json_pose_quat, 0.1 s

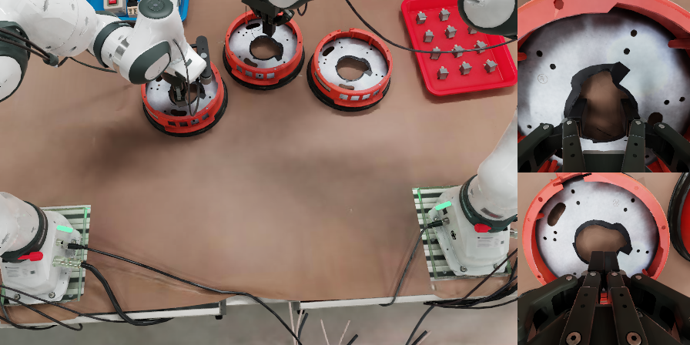R 509 -66 115, 0 1 -100, -55 -83 -1, 0. L 377 181 13, 0 1 -100, -100 -9 0, 45. Camera -249 8 1085, 34 -2 -94, -7 -100 0
{"right": {"position": [0.509, -0.066, 0.115], "rotation": [0.003, -0.958, 0.288, 0.001], "gripper": 0.000}, "left": {"position": [0.377, 0.181, 0.013], "rotation": [0.004, -0.738, 0.675, 0.002], "gripper": 0.045}}

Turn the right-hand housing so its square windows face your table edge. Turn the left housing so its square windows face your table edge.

{"right": {"position": [0.509, -0.052, 0.109], "rotation": [0.002, -0.959, 0.284, 0.003]}, "left": {"position": [0.378, 0.181, 0.013]}}
